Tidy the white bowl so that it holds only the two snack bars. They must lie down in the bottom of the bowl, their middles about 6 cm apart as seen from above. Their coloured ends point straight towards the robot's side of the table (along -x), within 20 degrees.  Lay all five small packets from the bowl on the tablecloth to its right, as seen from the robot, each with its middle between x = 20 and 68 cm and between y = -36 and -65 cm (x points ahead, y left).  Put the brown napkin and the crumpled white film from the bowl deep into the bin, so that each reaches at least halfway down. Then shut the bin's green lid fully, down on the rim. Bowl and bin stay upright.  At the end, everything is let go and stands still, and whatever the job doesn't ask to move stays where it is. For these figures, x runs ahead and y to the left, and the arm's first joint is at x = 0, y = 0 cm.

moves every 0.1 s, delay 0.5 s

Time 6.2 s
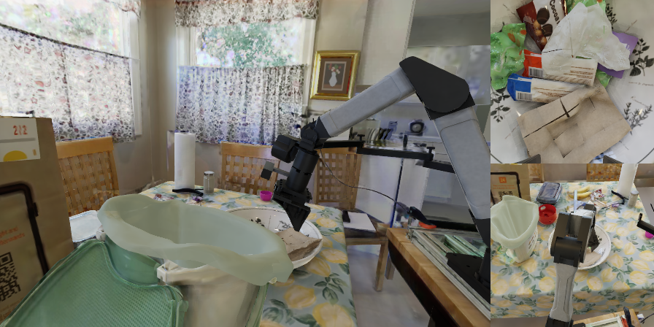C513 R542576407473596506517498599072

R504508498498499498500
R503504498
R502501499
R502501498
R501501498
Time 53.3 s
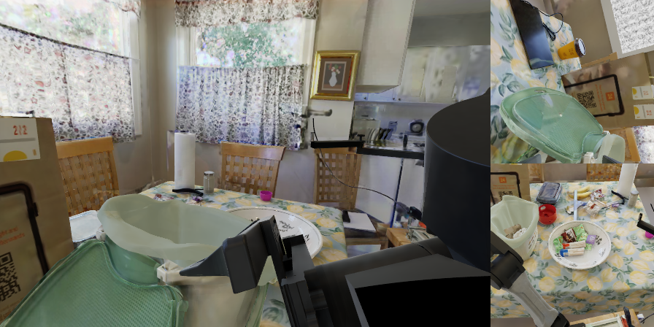C513 R493543290407537507467411533071

R497512481527500507500
R496498480521501508500
R498492480517502509500
R499486488511503507500
R500485494506503506500
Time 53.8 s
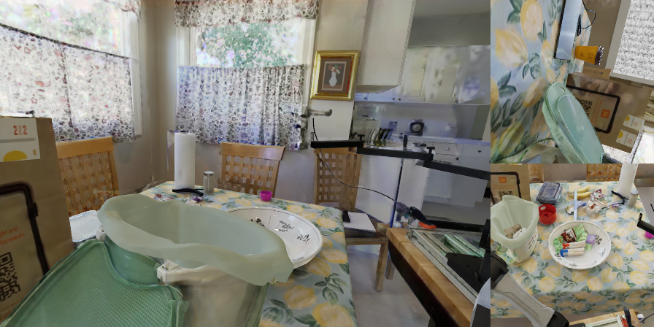C513 R493562284406532512466406490071

R500485499504503504500
R499486500502503503500
R500488500502503503500
R500489499502503502500
R500491499501502502500
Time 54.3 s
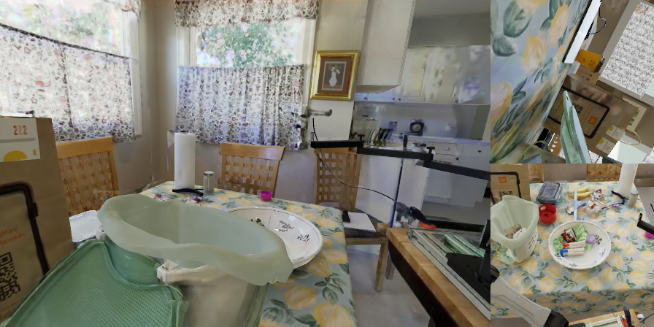C513 R492571277404525516471412464071

R501495499
R501499499
hold
hold
hold
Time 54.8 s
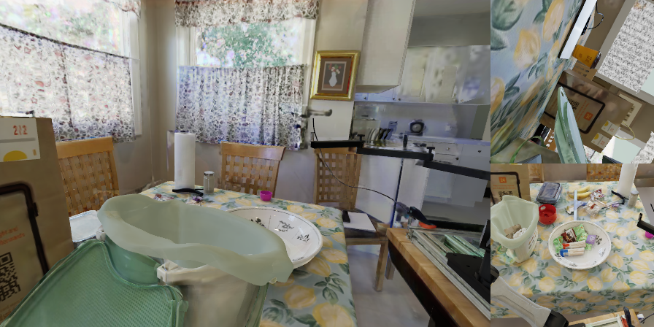C513 R492568277404522519473411462071

hold
R489500507
R477500515
R467501522
R461504527
R460502526499498499500
R463498517497496500500
R472488499492493503500
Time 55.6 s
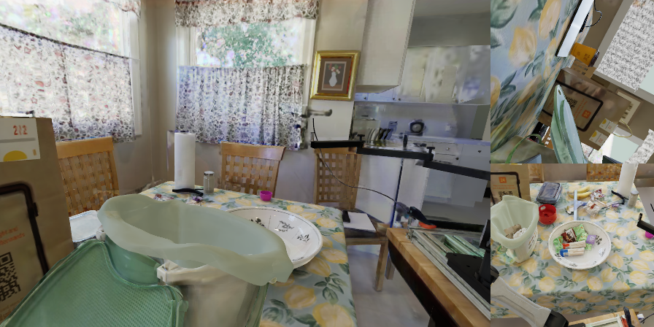C513 R491567276404520520473411462071

R479480487488491505500
R485476479485490506500
R486470479482490508500
R487466480479490510500
R489461482477490512500
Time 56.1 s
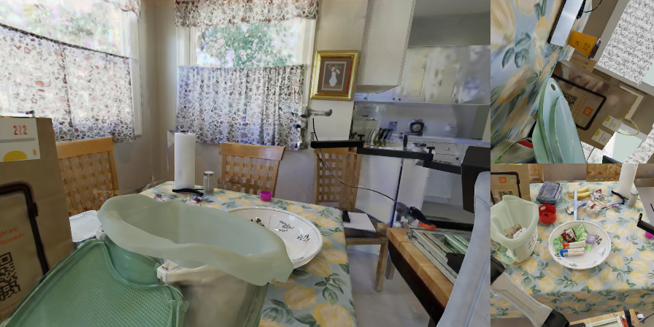C513 R478564287404519522474410465071

R490455485475490514500
R491449487473490517500
R492442490471489519500
R494437492469489521500
R496434495469489522500
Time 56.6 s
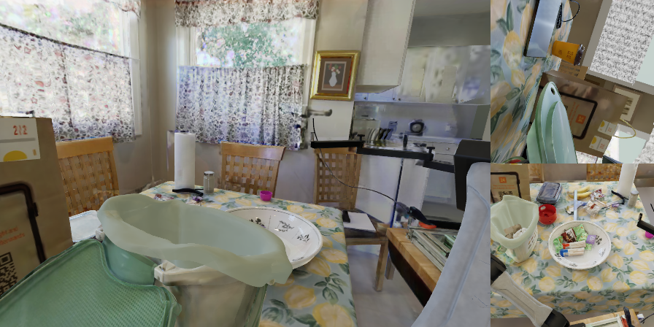C513 R473559283402515514482405476071

R498433497469490523500
R500433501470490523500
R502432502470491523500
R504432505471491523500
R506431508471492524500
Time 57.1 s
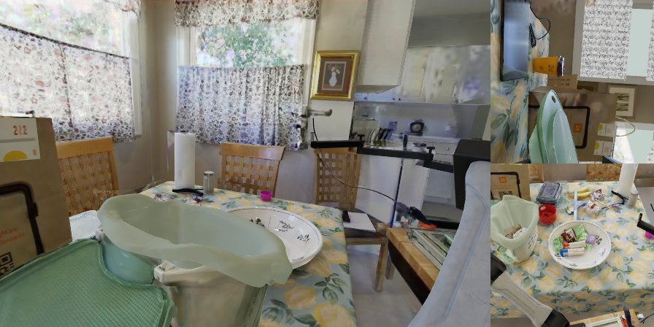C513 R471553279400504504496400498071

R507431511472492524500
R509431514472493524500
R510432517472494523500
R511433520472496522500
R513434523472497521500
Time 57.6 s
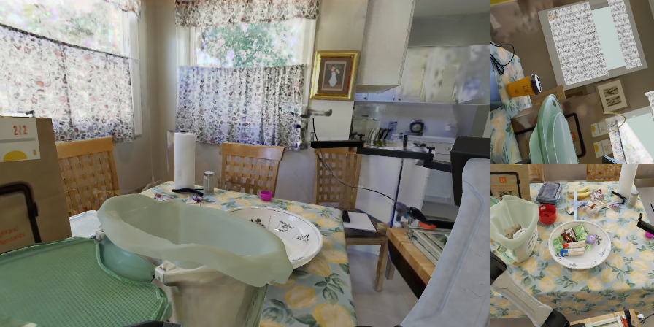C513 R471543277401485499515404526071

R514436525472499520500
R516439528471501518500
R517442530470502516500
R518446532469504514500
R519449534468505512500
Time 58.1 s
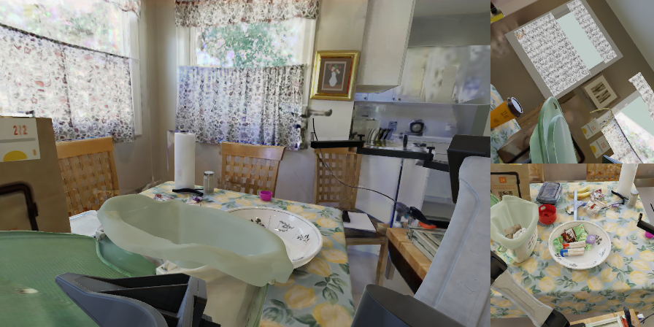C513 R472533279406466501530418550072

R521454536466505511500
R523458537465505510500
R525463539463506509500
R526467540461506508500
R527472542459505508500
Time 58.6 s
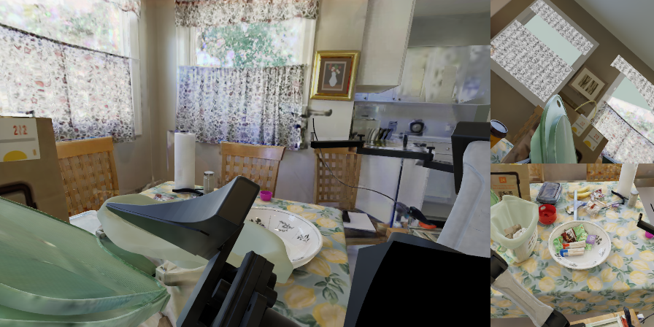C513 R475523284411456512540437566072

R528476544457504508500
R529481544455502509500
R528486543455501509500
R525494541457500508500
R522501541460499507500
